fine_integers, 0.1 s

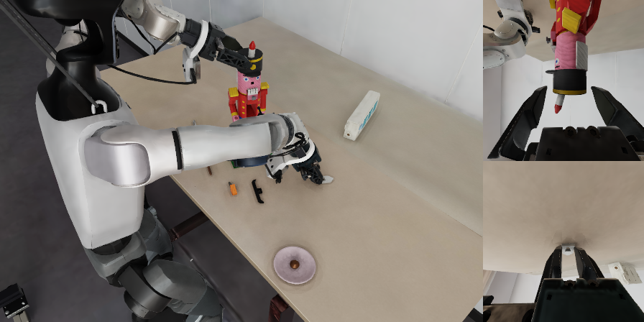R 412 -154 13, 44 -24 -86, 49 87 1, 19. L 324 31 268, 82 -29 -50, 33 94 0, 70. Camera -66 -547 624, 40 61 -69, 83 -56 0
41235,-15369,1334,6643,25373,-1652,1901,32374,3067,26761,3524,20678,-2074,6955

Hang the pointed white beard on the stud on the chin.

41223,-15284,1820,6675,25449,-1593,724,32371,3081,26776,3529,20677,-2082,7026
